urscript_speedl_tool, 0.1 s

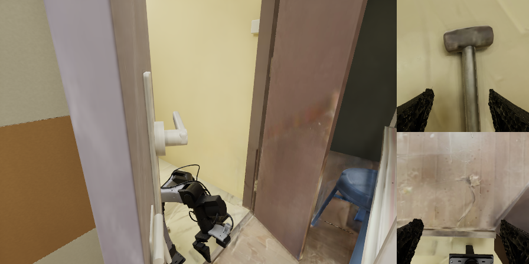R 68 683 544, 34 89 -30, -66 0 -75, 94. L -389 1010 918, -46 86 -22, -41 2 91, 68. Camera 1107, 0 34 94, 100 0 0

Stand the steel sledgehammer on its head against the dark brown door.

speedl(in_tool([0.000, 0.000, 0.000, 0.00, 0.00, 0.00]), a=5) # right
rq_move(0) # right
speedl(in_tool([-0.001, 0.017, 0.063, 0.06, 0.13, -0.06]), a=5) # left
rq_move(71) # left
